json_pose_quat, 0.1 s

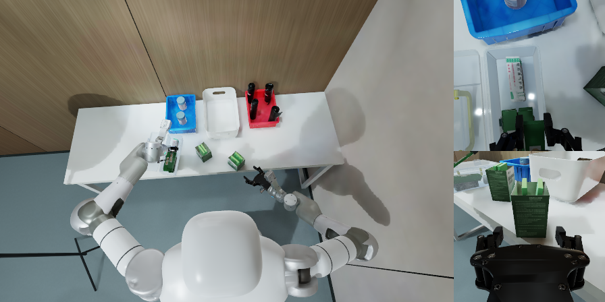R 443 -153 70, 71 66 -26, 68 -73 0, 71. L 591 261 133, 46 -11 -88, -20 -98 2, 24. Camera 64 -21 1286, 39 -1 -92, -5 -100 -1
{"right": {"position": [0.443, -0.153, 0.070], "rotation": [0.223, -0.738, -0.291, -0.567], "gripper": 0.071}, "left": {"position": [0.591, 0.261, 0.133], "rotation": [0.033, 0.965, -0.097, 0.241], "gripper": 0.024}}

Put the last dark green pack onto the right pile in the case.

{"right": {"position": [0.441, -0.155, 0.073], "rotation": [0.223, -0.738, -0.289, -0.567]}, "left": {"position": [0.595, 0.272, 0.126], "rotation": [0.023, 0.973, -0.086, 0.213], "gripper": 0.020}}
